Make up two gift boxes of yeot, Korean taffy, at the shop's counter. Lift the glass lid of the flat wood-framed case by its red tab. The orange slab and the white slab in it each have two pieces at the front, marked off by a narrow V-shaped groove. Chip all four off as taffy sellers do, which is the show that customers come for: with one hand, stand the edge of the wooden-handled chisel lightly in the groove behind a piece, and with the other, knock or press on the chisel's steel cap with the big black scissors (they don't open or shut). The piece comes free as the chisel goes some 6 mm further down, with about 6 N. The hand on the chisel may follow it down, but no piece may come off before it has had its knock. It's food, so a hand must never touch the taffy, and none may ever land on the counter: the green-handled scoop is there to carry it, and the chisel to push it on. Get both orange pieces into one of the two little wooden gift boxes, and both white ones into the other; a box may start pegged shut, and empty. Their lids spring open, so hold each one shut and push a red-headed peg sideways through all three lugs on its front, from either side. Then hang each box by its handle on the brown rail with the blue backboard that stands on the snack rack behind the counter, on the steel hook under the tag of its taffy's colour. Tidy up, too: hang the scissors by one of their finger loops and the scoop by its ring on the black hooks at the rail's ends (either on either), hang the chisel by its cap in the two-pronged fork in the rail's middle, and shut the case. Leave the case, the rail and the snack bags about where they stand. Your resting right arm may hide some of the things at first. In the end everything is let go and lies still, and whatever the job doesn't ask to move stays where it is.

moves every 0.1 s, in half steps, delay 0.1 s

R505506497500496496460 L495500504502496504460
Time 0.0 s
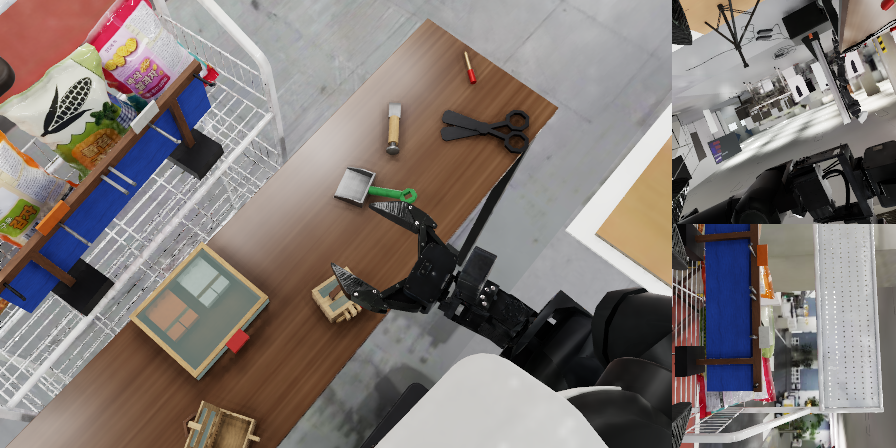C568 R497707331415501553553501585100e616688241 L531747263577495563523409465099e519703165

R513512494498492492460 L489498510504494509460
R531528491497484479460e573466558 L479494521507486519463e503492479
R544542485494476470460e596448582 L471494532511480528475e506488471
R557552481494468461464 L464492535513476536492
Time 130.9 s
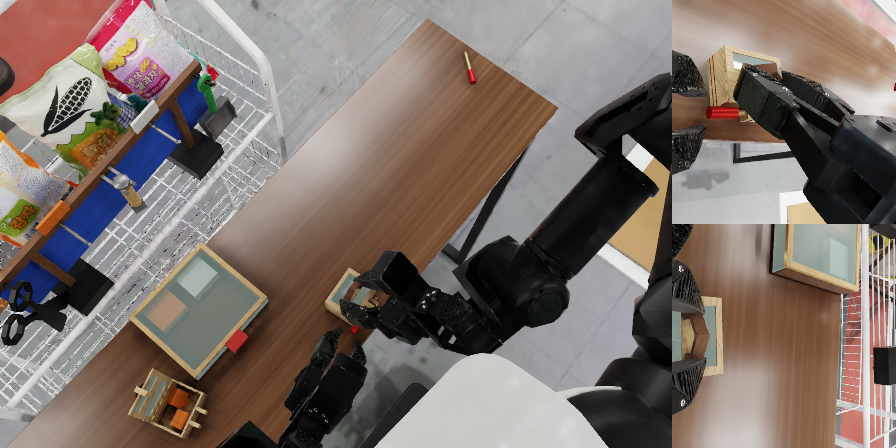C568 R502752319442571540557500582037e598662339 L503755302528564571581523446022e438677191

L497502499500500500487
L497504499
hold
hold
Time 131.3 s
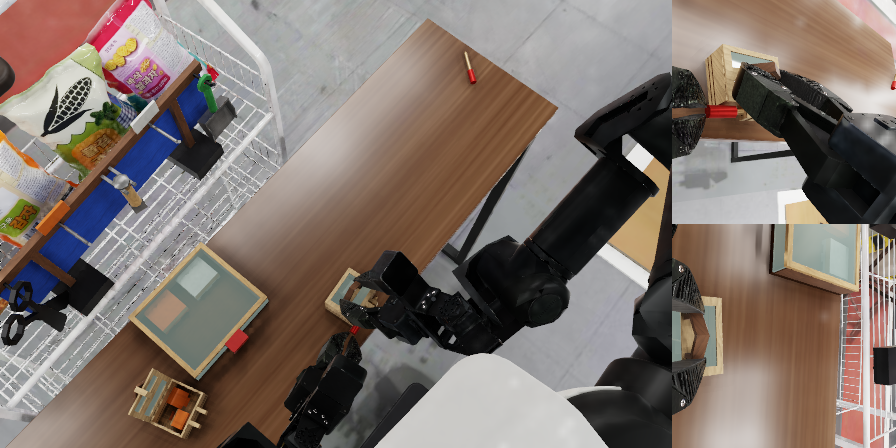C568 R502752319442571540557500582037e598662339 L503755302529564571581523446004e438677191

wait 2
L504500503
L506500508
L505500506
L504500509
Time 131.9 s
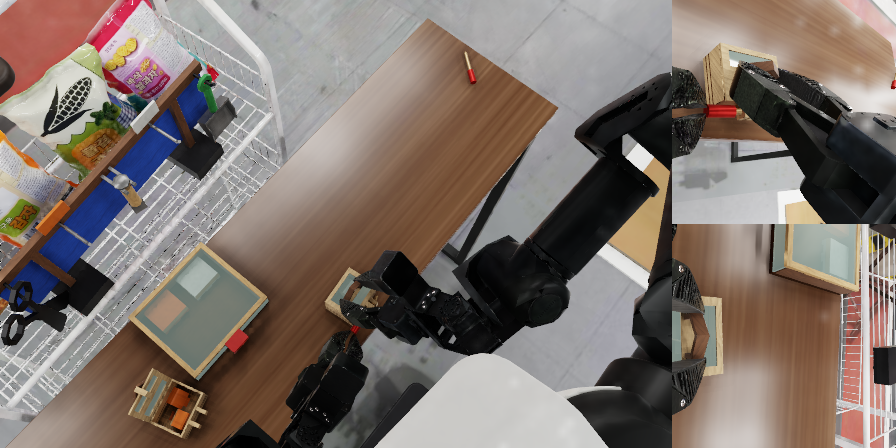C568 R502752320442571540557500582037e598662339 L503756303529564571581523446004e438678192

L505500511
L506500508
L501500502
hold
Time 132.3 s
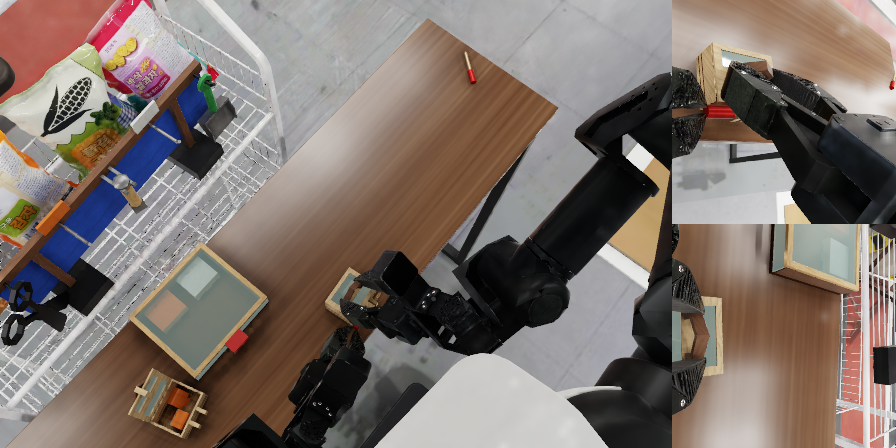C568 R502752320442571540557500582037e598661339 L504755304529564571581524446004e439678193

hold
R500486500 L492496488
R500474500 L485490478
R489444505 L465472464495494498540
R480422510 L449456456491488495540
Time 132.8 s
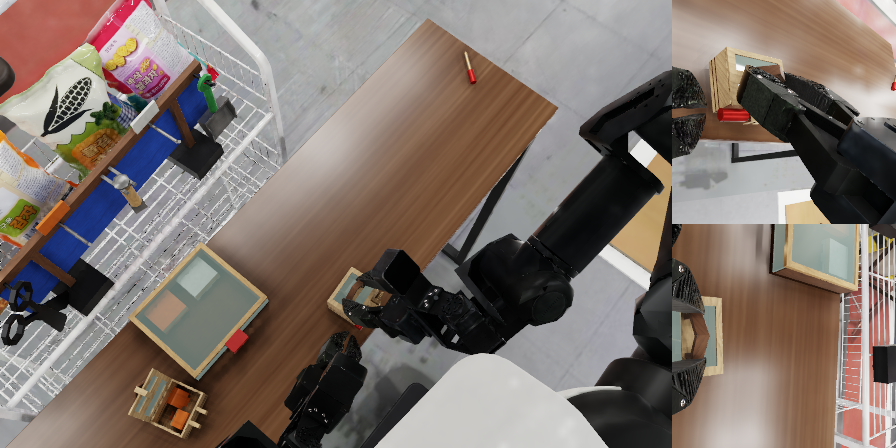C568 R503749319443572539557500582037e599660339 L502754301529565571582522447007e437676190

R445418533 L431434469485474492539
R419430553 L425424479479464488521
R396436573504498507490 L425416492480460487510e488476479
R388440581504498505490 L421424494480458490500e491482486
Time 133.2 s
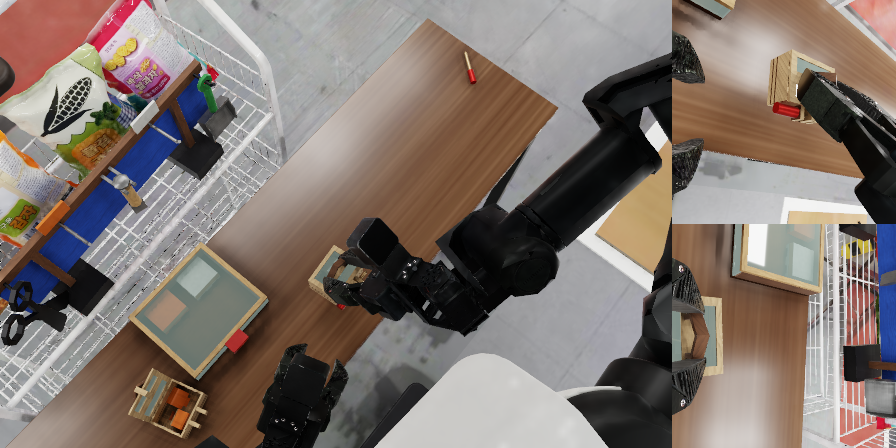C568 R493737326443573539557501582037e597654342 L490743293520573565592509462048e433669183

R388444586 L425434492480456487500
R386440585504500505490 L425440492481456489500
R390442585 L417452489482454491500
R391444587e423464515 L420456490483452493500
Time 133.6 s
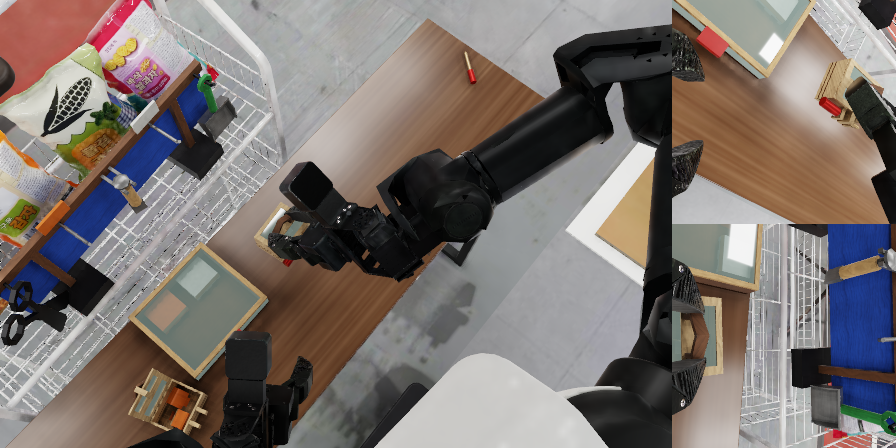C568 R473728341443572539556500583037e585650346 L475732290507582557600497492050e431666181

R395446582e423462511 L421466488484450494500
R404448580 L423470489486452494500
R422462565 L422480487487452495500
R433462555 L422486487488450497500e502504495
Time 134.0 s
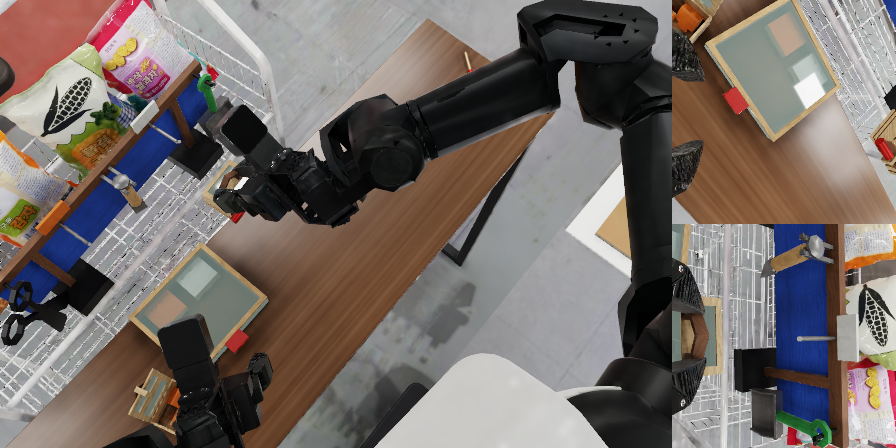C568 R453719355442572539556500583037e571644348 L460726287493588547596493528050e430663181

R458474536 L426494485490450498500e505508496
R471480523 L429502483492448497500
R485490510 L430512481492448497500
R490492503 L430518481493450499500
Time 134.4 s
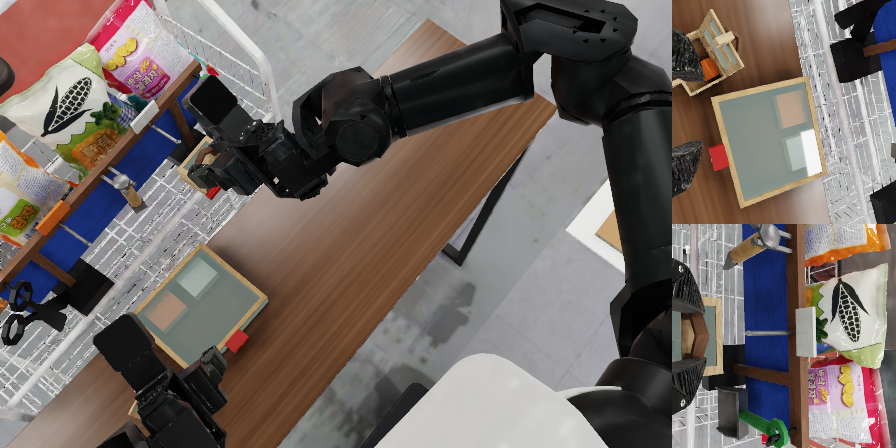C568 R446716362443571540557500582037e564642348 L444724284478591535579495561050e431664181

R496494500 L435526481494450501500
R496494500 L434532483495450504500e501504511
R496492500 L446532484497458504500e497498512
R496492500 L453528485495468504500
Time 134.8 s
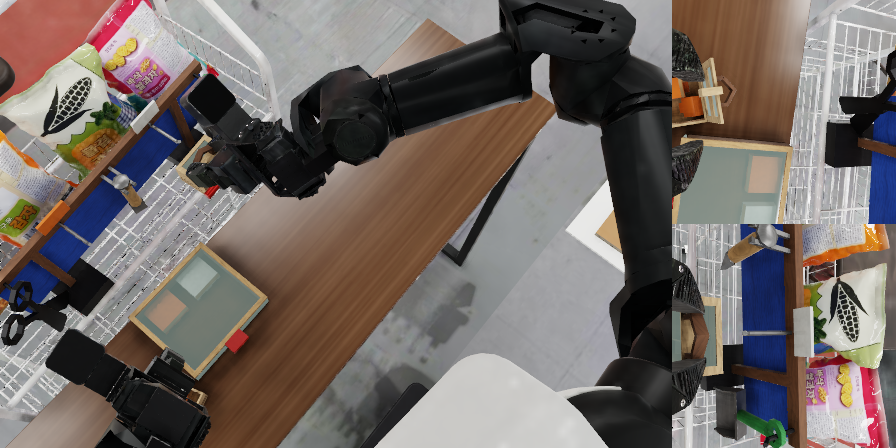C568 R446716362443571540557500582037e564642348 L431729281468592523554497584050e432666181

R496494500 L467518492497478504500
R496494500 L480512496499486503500
R496494500 L494508496500494500500e495490504
R496494500 L499504498e493486504
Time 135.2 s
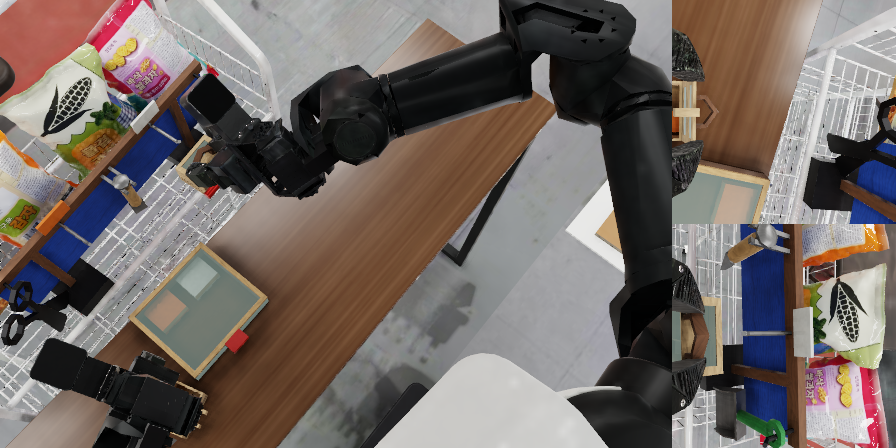C568 R446716362443571540557500582037e564642348 L424733279463591516539500592050e432667183

R496494500
R497494499
R497496499
hold
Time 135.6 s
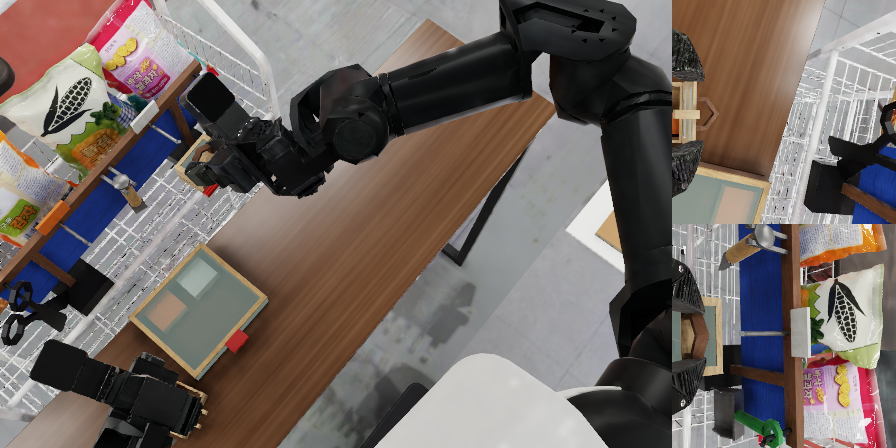C568 R445715362442571540557500582037e564642348 L424733278463591515539500592050e431666184

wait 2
R487500506499500503490 L493512504499500498500
R476500514500500504490 L488524508498500496500
R467500523 L487542506496500493500
R464502526502500504490 L490556507495500489500e497494521
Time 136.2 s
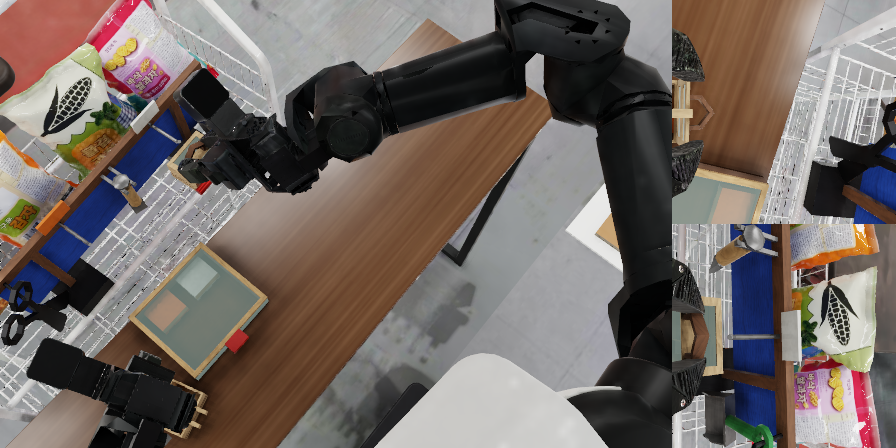C568 R442715364441570540556501583037e562642347 L422736279465592515539500592050e431666184

R466502526 L511546495496500497500e498496510
R473502527 L529524486499500507500
R475506521 L547516482506502517500
R477508522 L549518478510502524500
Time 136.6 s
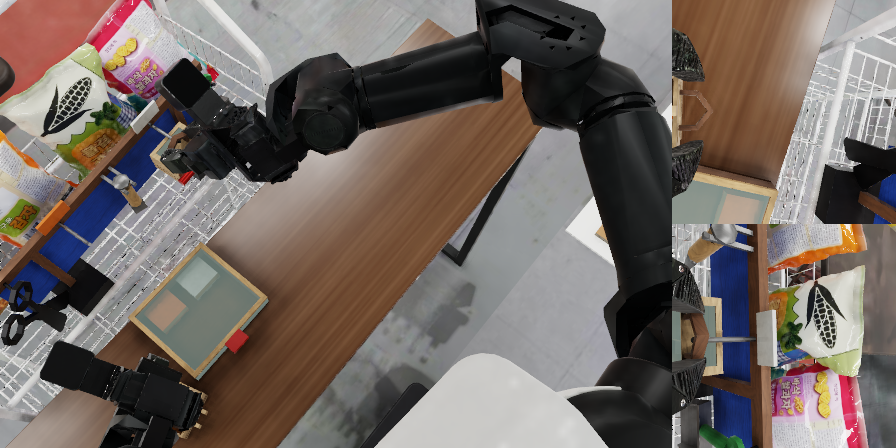C568 R435715368439569540556502583037e556643346 L424742279463591516538500593050e432667186

R487516515 L550528475509504527500
R496520511 L546534480510502529500e524540499
R500518504 L539542483510502529500e528544507
R501510502 L535548485509504527500
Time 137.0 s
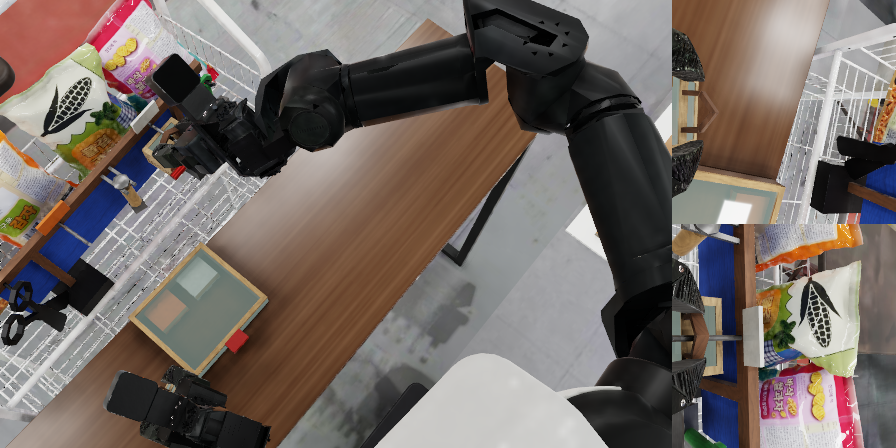C568 R432717370439569540556501583037e553643345 L430745277444579524538499593050e436674184

R503504501 L522546485504500518500
L516540488501500511500
L506520495
L506512495
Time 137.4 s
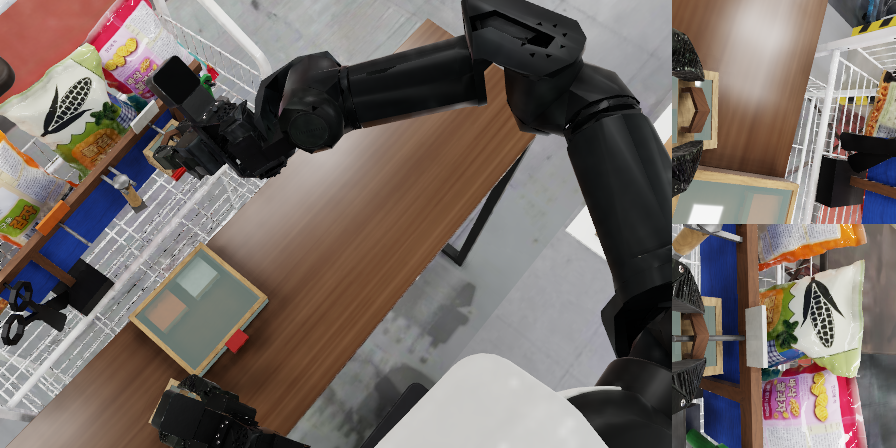C568 R432717370440569540556501583037e552644345 L434752275435570527539500592050e440681185

L504504498
L504504498
L505502497500500500460
L505500497500500500460
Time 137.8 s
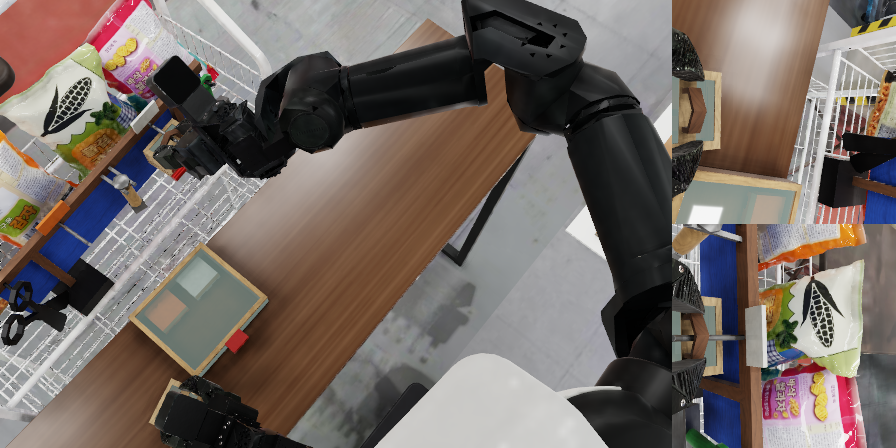C568 R432717370440569540556501583037e552644345 L434752275434570527539500592047e441681185

L505502497500500500460
L505506497499500498465
L501506493499506498465
L498506487499510498465
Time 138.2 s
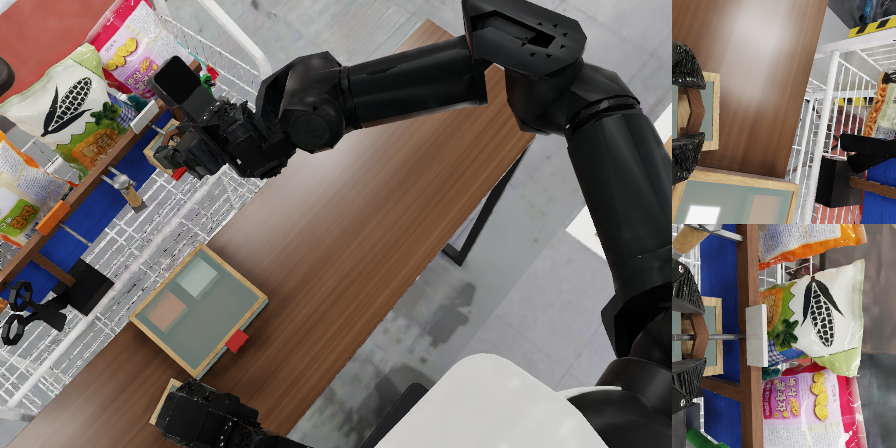C568 R432717371440569540556501583037e552644345 L434751275434570528539500592036e441681185

L489506478497516499490
L482506473496520500490
L476506469496518502490e489472445
L479506470496512502490e494478452
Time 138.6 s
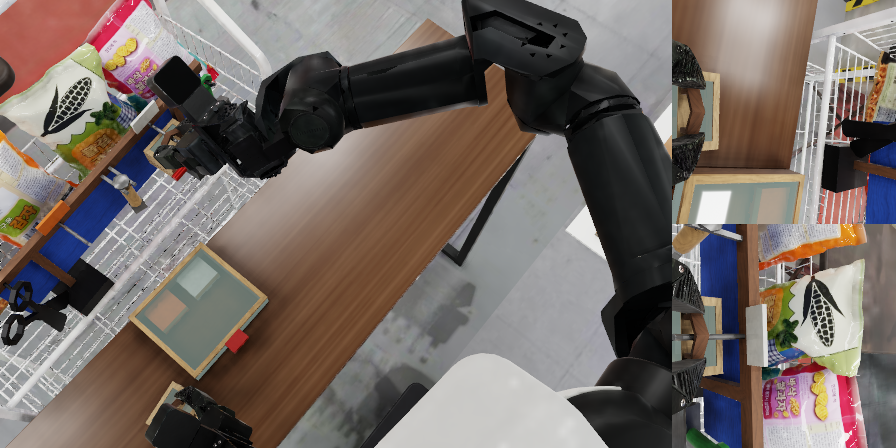C568 R432717371440569540556501583037e552644345 L432751273439570537551499586036e438676178

L486506476497510499490
L489504481497510499490
L486504480496508500490
L489506481496506502490
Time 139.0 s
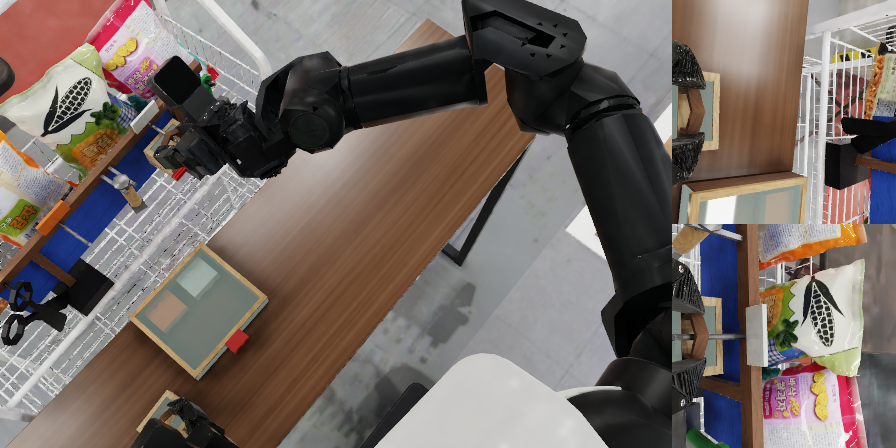C568 R432717371440569540556501583037e552644345 L430751270442570542558499582036e437672171

L490506485498506501490
L493506486498508501490
L494506487
L495504489
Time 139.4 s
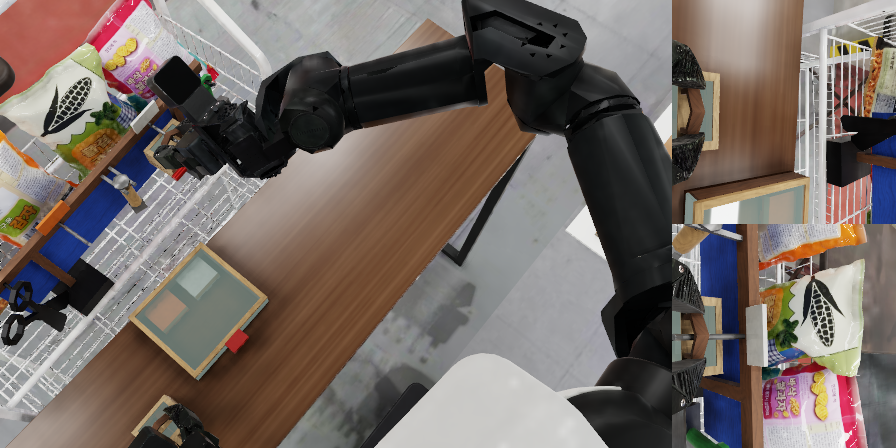C568 R432717371440569540556501583037e552644345 L429751269444570544561499579036e436670168

L498504492
L499506494
L499506494
L500504496
L500504496
L500504496
L500506496
L500506496
L500504496
L500504496
L500504496
R500500500500500500524 L500504496
R500500500500500500524 L500504496
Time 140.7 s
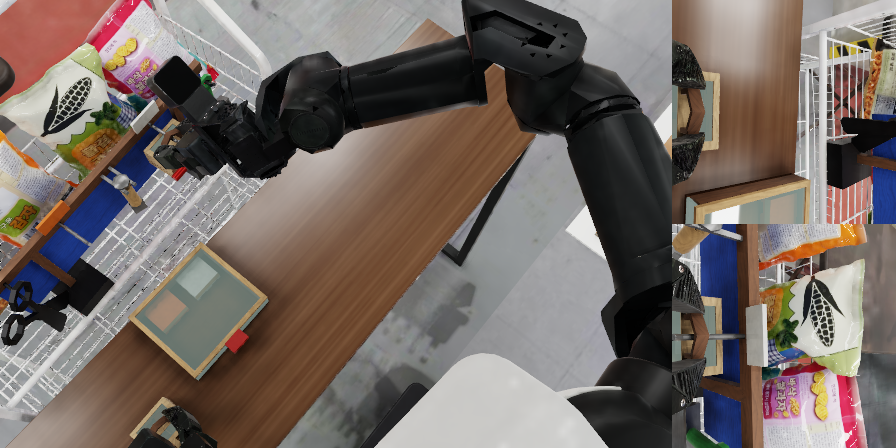C568 R432717371440569540556501583037e552644345 L428751268444570544562500579036e436670167

R500500500500500500522 L500504496
R500500500500500500511 L500504496
L498504496
L498504496
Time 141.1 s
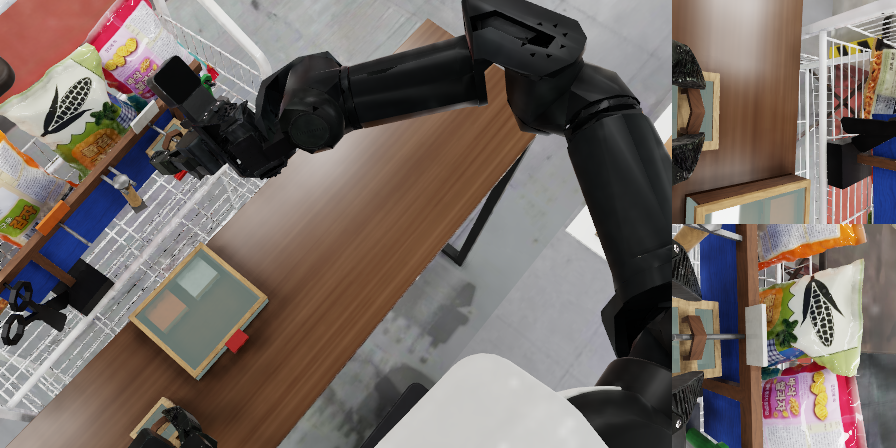C568 R432717371440569540556501583059e553644345 L428751268444570544562500579036e436670167

L498504496
L500504496
L500504496
L498504496
L498504496
L500504496
L498504496
L498504496
L500504496
L498504496
L498504496
L500504496
L500504496
L498504496
L498504496
R508492494 L500504496
R514482489 L500504496
R532460480 L498504496
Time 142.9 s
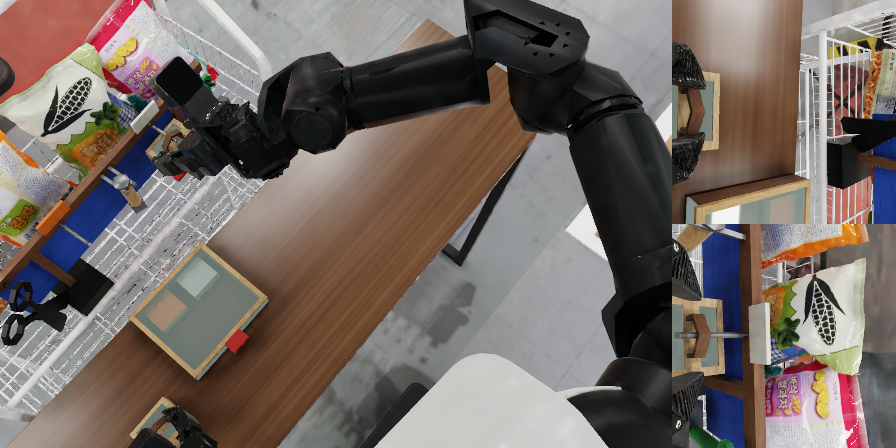C568 R434717370440569540556501583060e554643346 L428751268444570544562500579036e436670167

R548440475498502501500 L498504496
R570436488498506501474 L498504496
R580438501500508500474 L500504496
R600448527499514498479 L500504496
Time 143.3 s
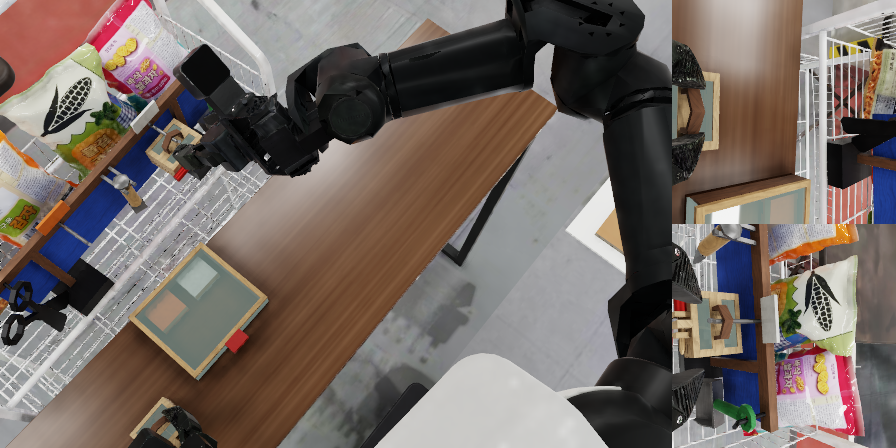C568 R446707368442570542560501580049e566639348 L428751268444570544562500579036e436670167

R607452537497518499492 L498504496
R615466549499522498500 L498504496
R614476547500520500500 L500504496
R616490546500520500500 L500504496
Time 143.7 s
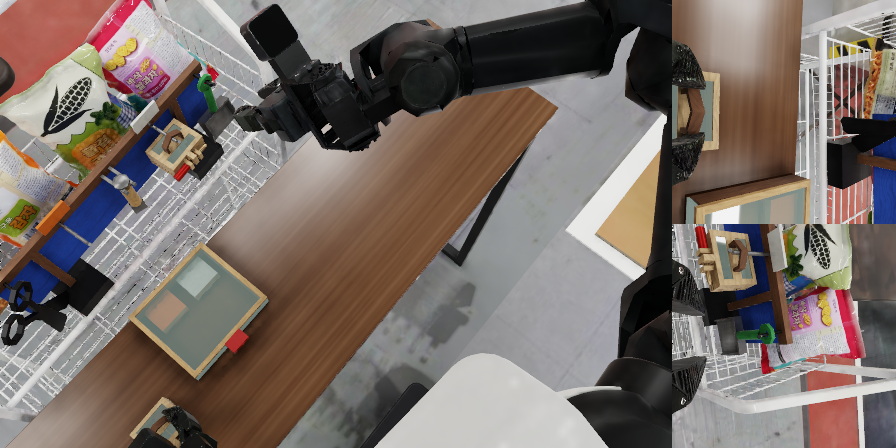C568 R469699377450571549571501571035e585636347 L428751268444570544562500579036e436670167

R619498549500522500500 L498504496
R619512547500522500500 L498504496
R619524549499522498500 L500504496
R619540547499522498500 L500504496
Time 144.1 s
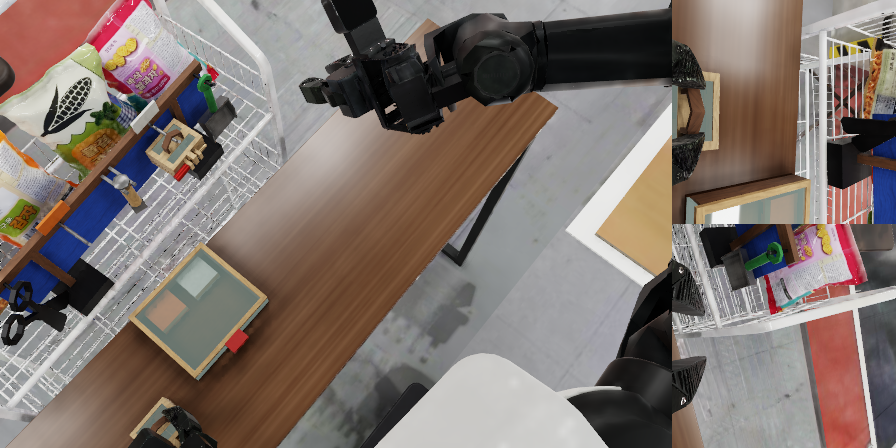C568 R494699388458571557581500559035e604636342 L428751268444570544562500579036e436670167

R614544547500520500500 L498504496
R614556542500520500500 L498504496
R613562545500520500500 L500504496
R609574540499520498500 L500504496
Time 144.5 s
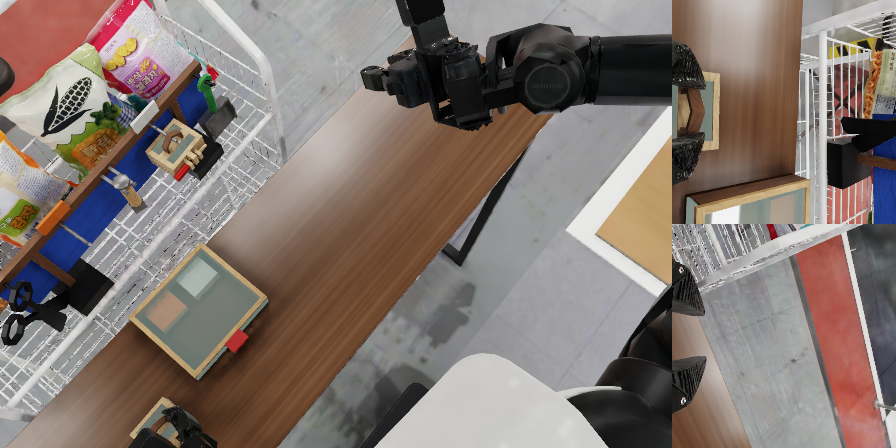C568 R517708398467570564589500546035e617636335 L428751268444570544562500579036e436670167

R610578542499520498500 L498504496
R607584541500520500500 L498504496
R608586543502520499500 L500504496
R603594539502518499500 L500504496
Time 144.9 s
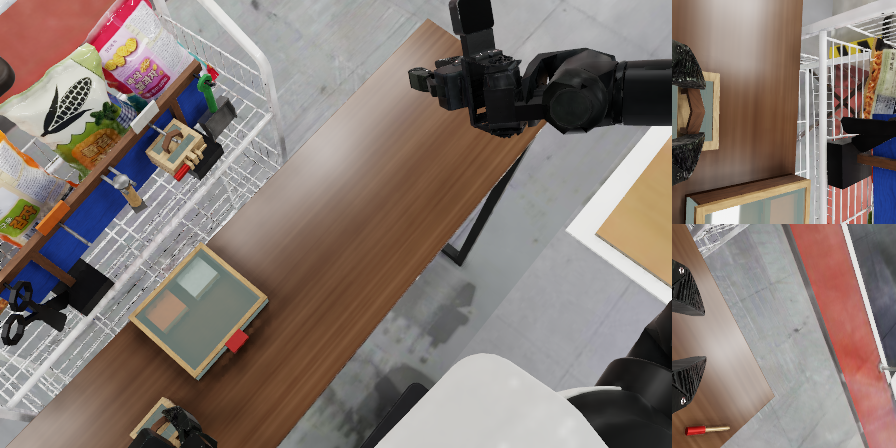C568 R535720407474569568594501535035e623637331 L428751268444570544562500579036e436670167

R601596538502518499500 L498504496
R592598533501516497500 L498504496
R584594530501514497500 L500504496
R570578524502512499500 L500504496
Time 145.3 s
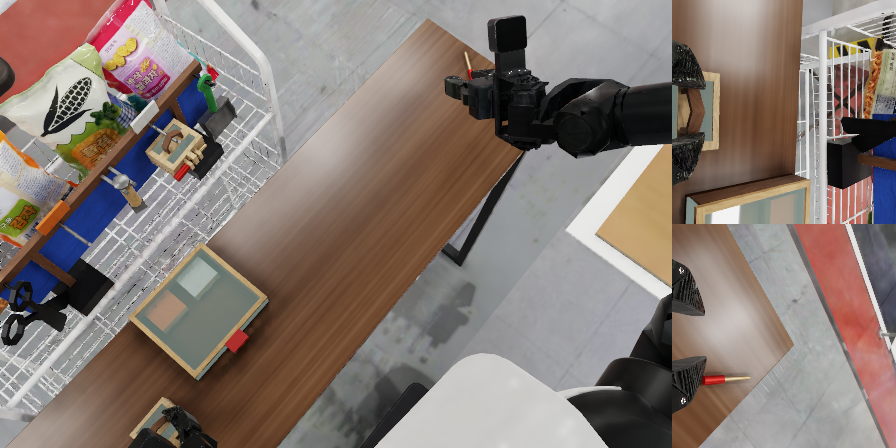C568 R555740415483567572598501522035e621640332 L428751268444570544562500579036e436670167

R559564520501510497500 L498504496
R537544513 L498504496
R522528509 L500504496
R511512504 L500504496
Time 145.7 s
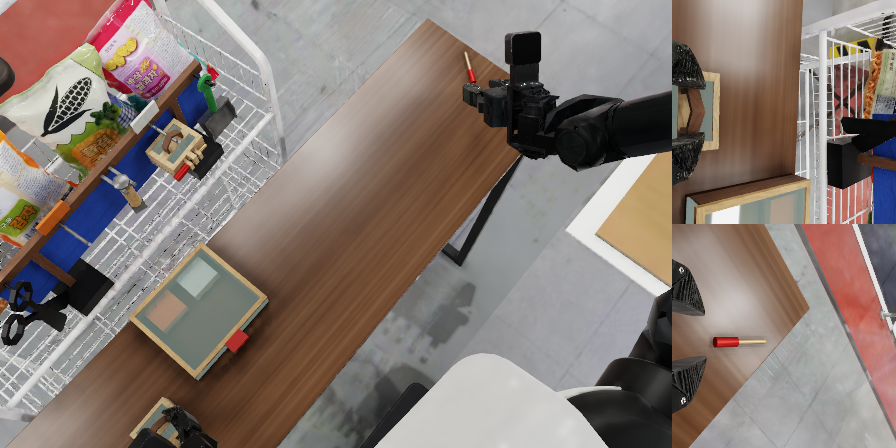C568 R565751419488567573599500516035e617643335 L428751268444570544562500579036e436670167

R503506501 L498504496
L498504496
L500504496
L500504496
L498504496
L498504496
L500504496
L500504496
L498504496
L498504496
L500504496
L500504496
R498510510501504502500 L498504496
R496520520 L498504496
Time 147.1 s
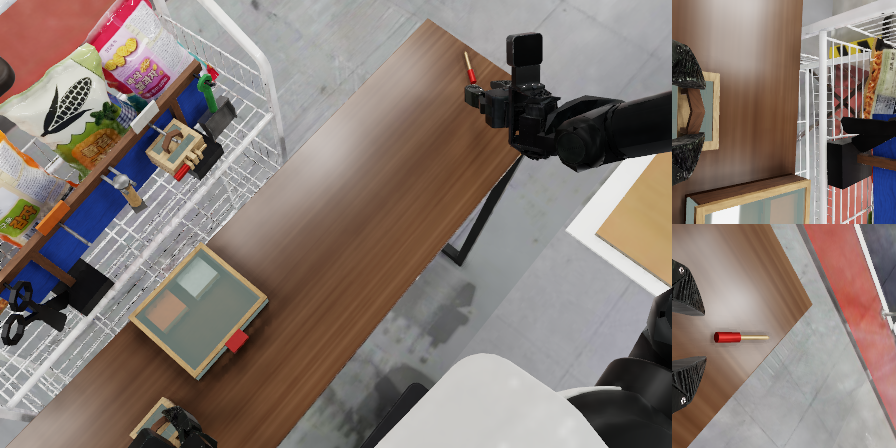C568 R566753420488567573599500516035e615644336 L428751268444570544562500579036e436670167

R496526524500504500500 L500504496
R502522526 L500504496
R500518522 L498504496
R501514520502502499500 L498504496
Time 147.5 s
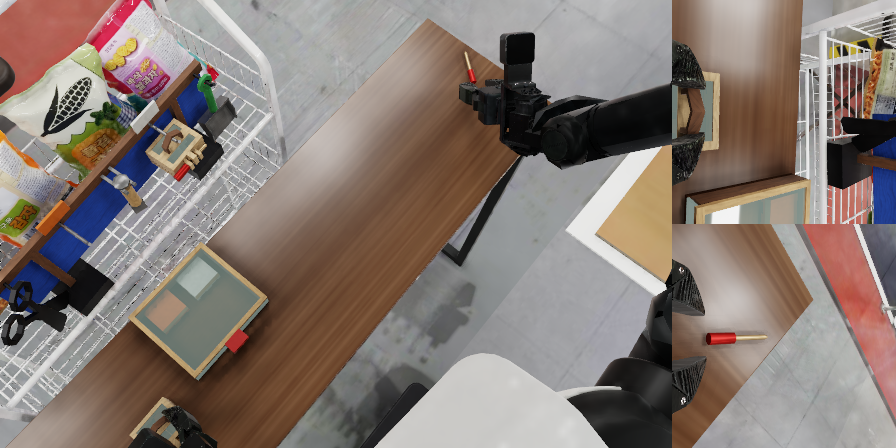C568 R565757424489567573599501513035e610647338 L428751268444570544562500579036e436670167

R501512515 L500504496
R498508510 L500504496
R503508510 L498504496
R501510511 L498504496
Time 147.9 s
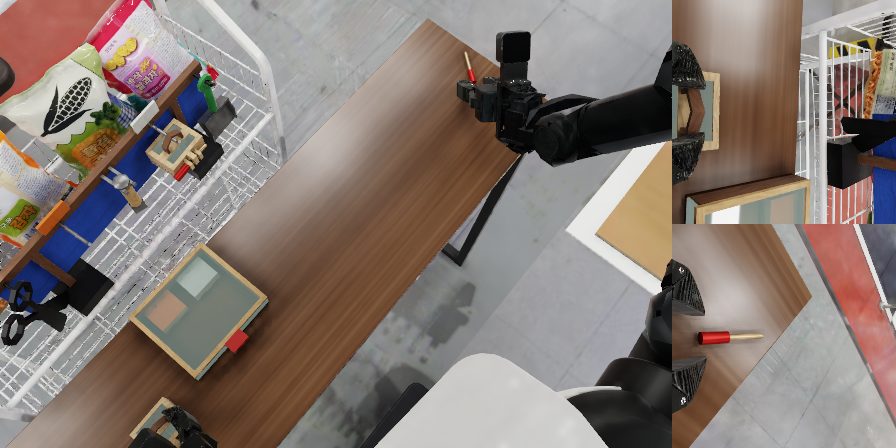C568 R565759427490567574599501513035e607649339 L428751268444570544562500579036e436670167

R501510511 L500504496
R500508509 L500504496
R500504504499500498466 L498504496
R500502500499500498466 L498504496
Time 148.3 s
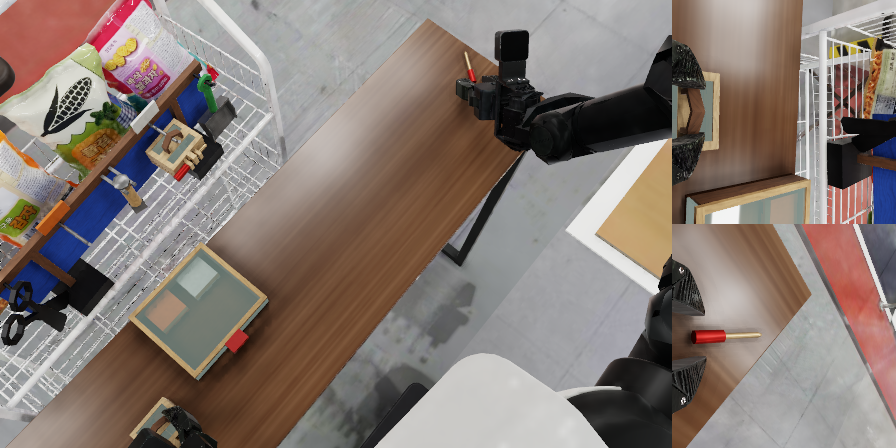C568 R565761429490566574599501512035e605650340 L428751268444570544562500579036e436670167

R500500500500500500475 L500504496
R498498501500500500490 L500504496
R498498501500500500490 L498504496
R500498500500500500490 L498504496
R498498501 L500504496
L500504496
L498504496
L498504496
L500504496
L500504496
L498504496
L498504496
L500504496
L500504496
L498504496
L498504496
L500504496
R501486502 L500504496
R501474502 L498504496
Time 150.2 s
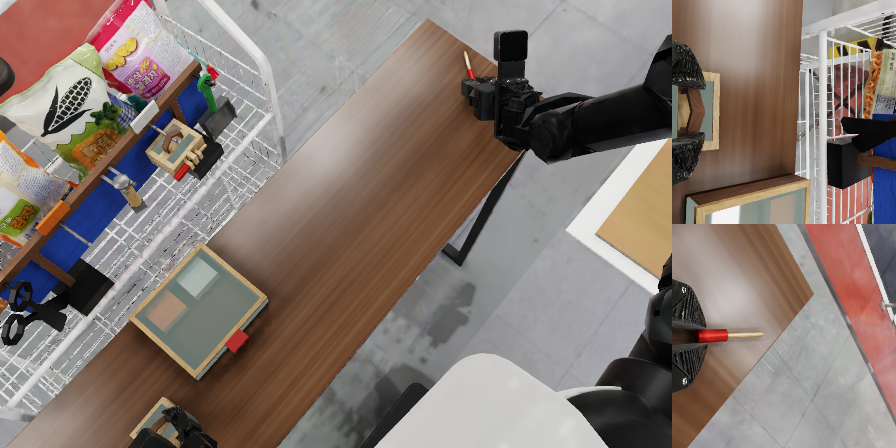C568 R565761429491567574599500513011e606650340 L428751268444570544562500579036e436670167

R492452488499496498490 L498504496
R481438474496490497490 L500504496
R461444443491478495490 L500504496
R444458418488468490490 L498504496
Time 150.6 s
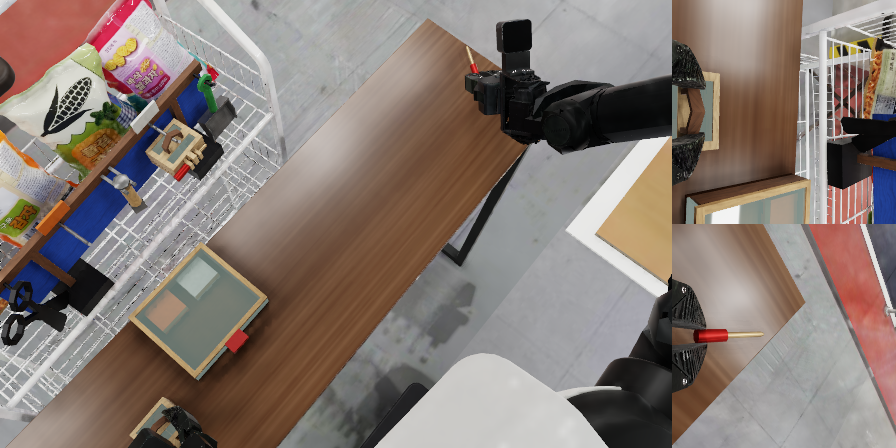C568 R564752425489569572598497518011e613644337 L428751268444570544562500579036e436670167

R432472393484458486490 L498504496
R425476387484454486490 L500504496
R422478387487454486490 L500504496
R422482387488452488490 L498504496
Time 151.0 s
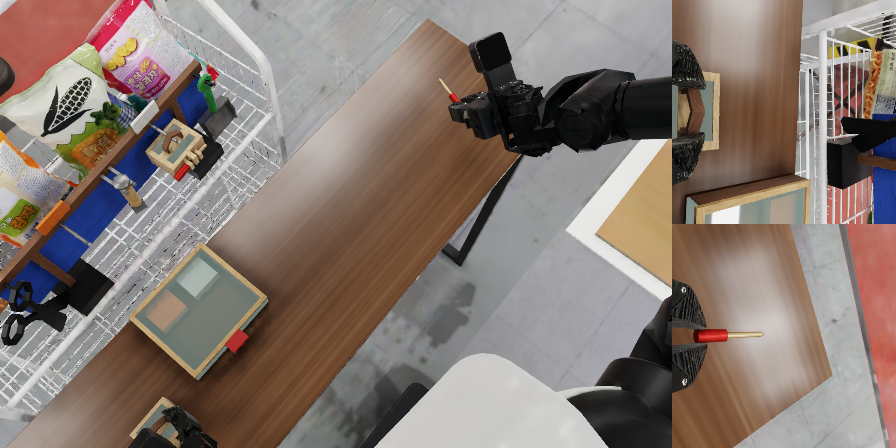C568 R552747403478578559588490547011e621639332 L428751268444570544562500579036e436670167

R422484387487450491490 L498504496
R423486388489450492490 L500504496
R419488388490450494490 L500504496
R418492387491448495490 L498504496
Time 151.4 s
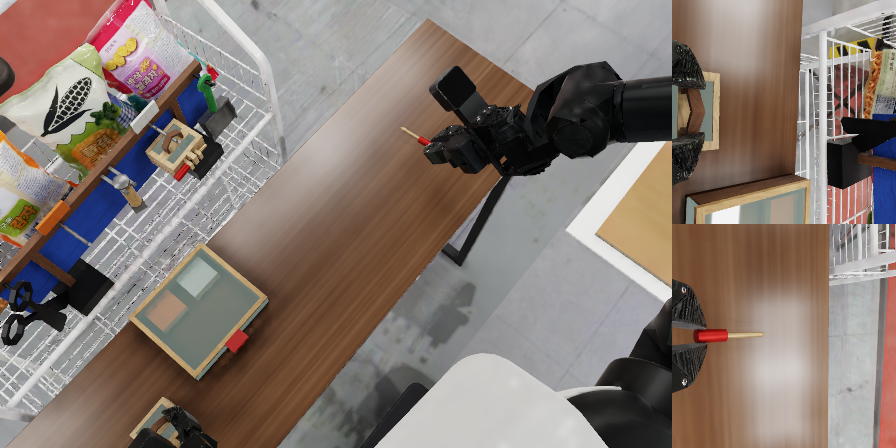C568 R537745380466584542565489575011e622638331 L428751268444570544562500579036e436670167

R414492388493446499490 L498504496
R416496387493446499490 L500504496
R416498387494446501490 L500504496
R415498390496448502490 L498504496
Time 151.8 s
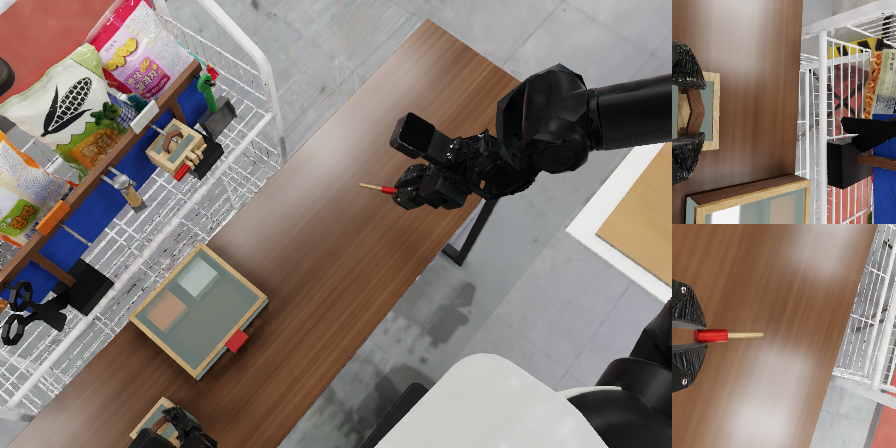C568 R521744358456587522532492594011e617639335 L428751268444570544562500579036e436670167

R415502390497448504490 L498504496
R413504389497446508490 L500504496
R416508392495446509490 L500504496
R419514388495448509490e419504535 L498504496
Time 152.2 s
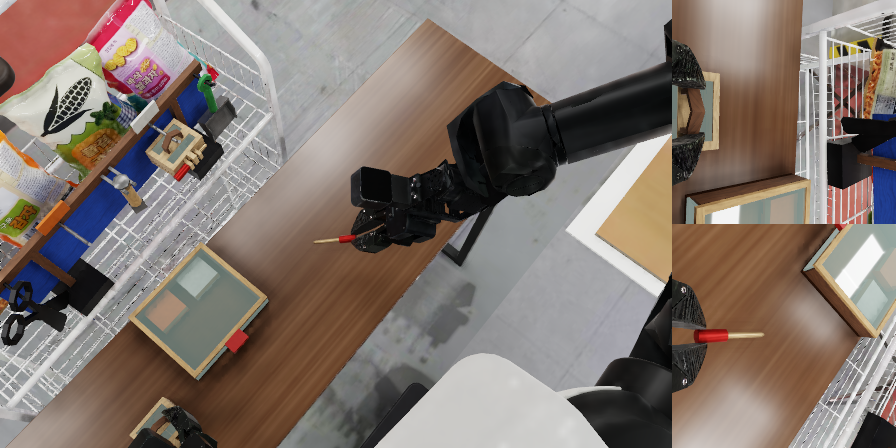C568 R503744336447585503494494600011e606641341 L428751268444570544562500579036e436670167

R417516394499450512490e411506532 L498504496
R420518399501450515490 L500504496
R416520401500450518490 L500504496
R420524399499452516490 L498504496
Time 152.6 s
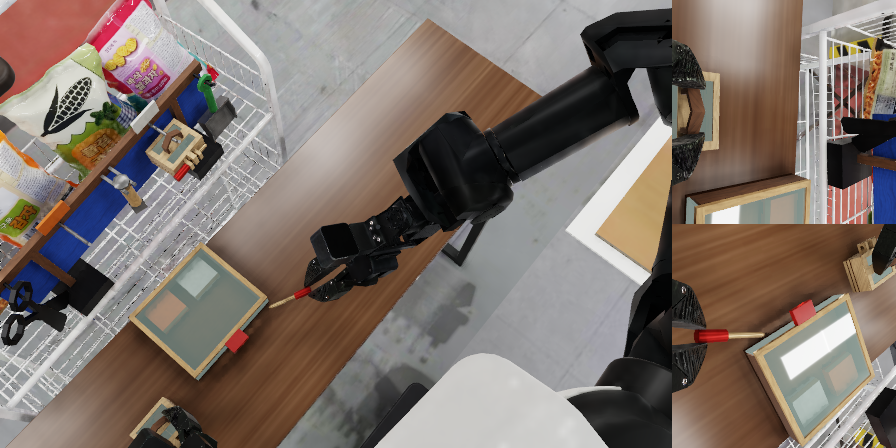C568 R484746315441579482459491591011e589644346 L428751268444570544562500579036e436670167

R417526403501454520490 L498504496
R413528404502454521490 L500504496
R417534407502456521490 L500504496
R414532411502458523490 L498504496
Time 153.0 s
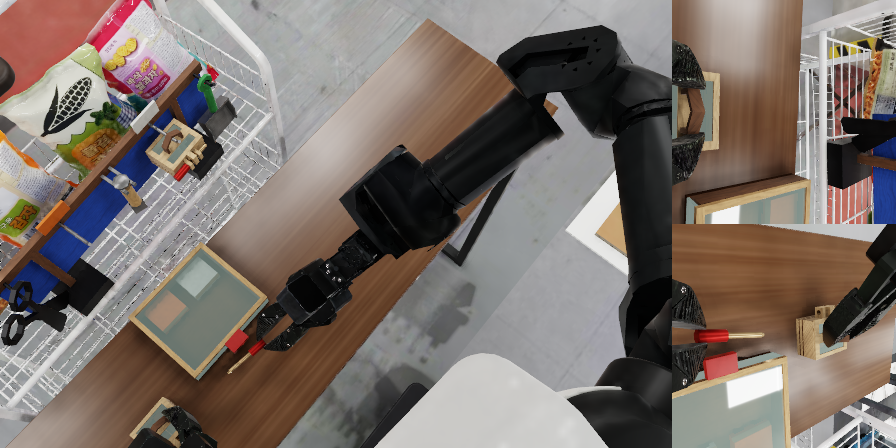C568 R466750295439570462433481572011e570652346 L428751268444570544562500579036e436670167

R433534430501474515490 L498504496
R450534447499488507490 L500504496
R470522466e455518482 L500504496
R479508475e470504488 L498504496
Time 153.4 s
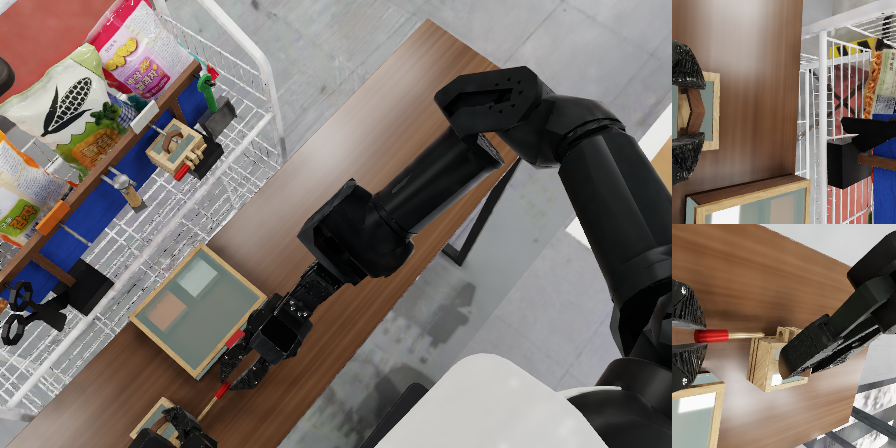C568 R455755282440564452424474560011e555660342 L428751268444570544562500579036e436670167

R490504489 L498504496
R500504496 L500504496
R503504501 L500504496
R502504499 L498504496
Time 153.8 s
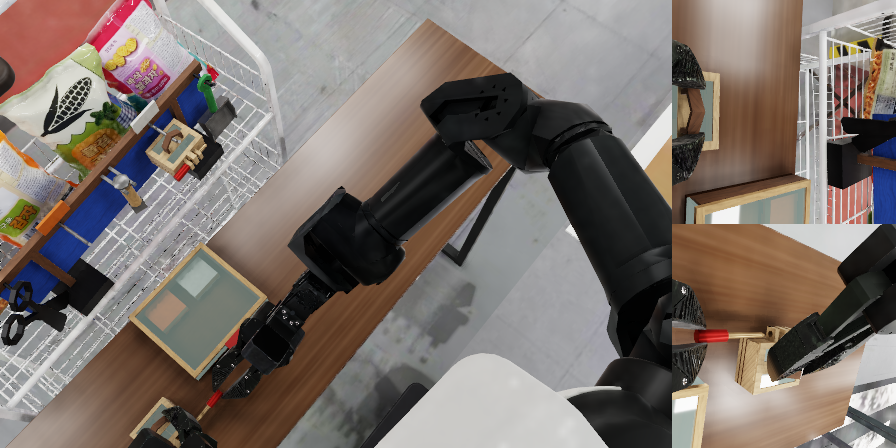C568 R452756279440564452424474560011e551660340 L428751268444570544562500579036e436670167

R502504499 L498504496
R504504498 L500504496
R504502498 L500504496
L498504496
R504502498 L498504496
R502504499 L500504496
L500504496
L498504496
L498504496
L500504496
L500504496
L498504496
L498504496
R500500496 L500504496
R496500493 L500504496
R496498491497502499490 L498504496
R496498491 L498504496
R496498495 L500504496
